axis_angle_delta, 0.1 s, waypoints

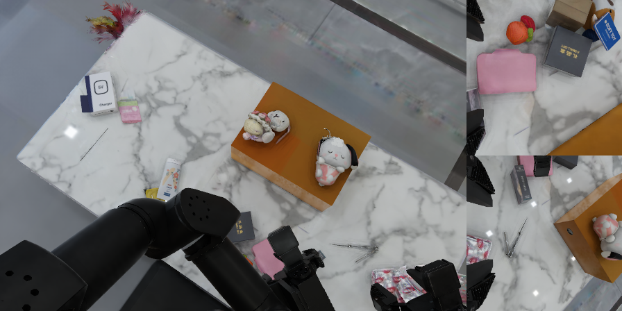R 374 -221 200, 28 41 -87, 82 -58 -1, 68. L 275 -21 80, 14 26 -96, 88 -48 0, 82. Camera 185 57 1122, 24 16 -96, 55 -83 0

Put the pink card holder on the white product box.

right position: 0.0 0.0 0.0; rotation: 0.64 -0.40 -0.66 0.1; gripper: 6.8
left position: -0.8 -0.4 -0.6; rotation: 0.00 -0.03 1.00 1.5; gripper: 8.2
